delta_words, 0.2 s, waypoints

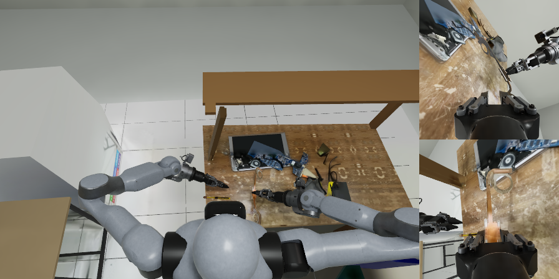R 216 1167 386, -64 69 34, 71 70 -8, 33. L 74 1168 425, 91 34 -22, 16 -79 -59, 24. Camera 1254, -1 86 51, 100 1 0

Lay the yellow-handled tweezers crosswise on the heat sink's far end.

R right 9 down 6 tipnear 1 ccw 2 tipright 9 close 33 L left 9 down 7 near 5 tipaway 8 cw 4 tipleft 4 open 1
